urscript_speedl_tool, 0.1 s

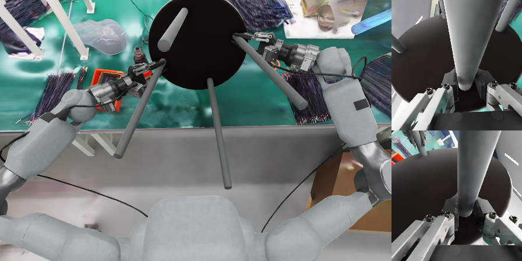R 135 690 585, -91 8 41, 17 -83 52, 22. L -98 765 532, 81 10 58, 19 89 -41, 22. Camera 1086, 1 93 37, 100 -1 0

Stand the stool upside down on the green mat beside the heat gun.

speedl(in_tool([-0.117, -0.043, 0.000, 0.20, -0.12, 0.55]), a=5) # right
rq_move(255) # right
speedl(in_tool([-0.024, 0.052, 0.049, -0.38, -0.10, -0.48]), a=5) # left
rq_move(255) # left
